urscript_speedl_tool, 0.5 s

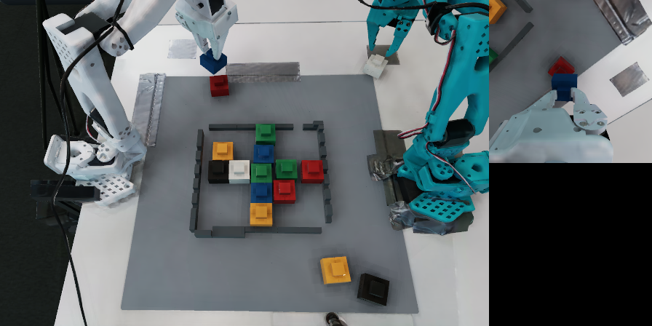R -67 374 378, 6 100 6, -75 0 67, 15. L 229 410 405, 3 100 0, -88 3 47, 21. Camera 463, -2 91 42, 100 2 0

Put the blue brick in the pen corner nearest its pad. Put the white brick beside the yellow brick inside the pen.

speedl(in_tool([0.000, 0.000, 0.000, 0.00, 0.00, 0.00]), a=5) # right
rq_move(255) # right
speedl(in_tool([-0.001, 0.000, 0.001, 0.00, 0.01, 0.04]), a=5) # left
rq_move(204) # left
